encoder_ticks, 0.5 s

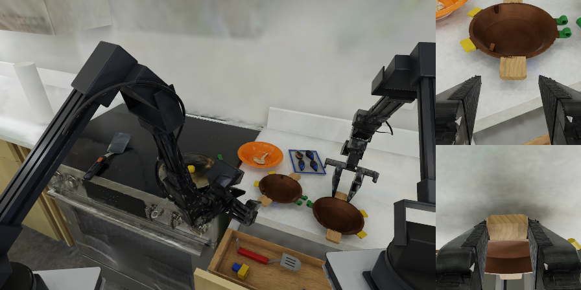R joints -20 52 -6 8 72 6, 356 -401 37, -41 28 -87, -54 -84 -1, 34. L joints -52 48 30 -1 -57 2, 325 -114 83, 59 -72 -37, -77 -64 1, 53. Camera -186 16 596, 84 -6 -54, -8 -100 0
1820,2637,1976,2137,2865,2117,34,1452,2595,2388,2038,1404,2076,53

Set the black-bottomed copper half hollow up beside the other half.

1812,2646,1974,2129,2863,2125,0,1446,2598,2378,2032,1410,2090,54
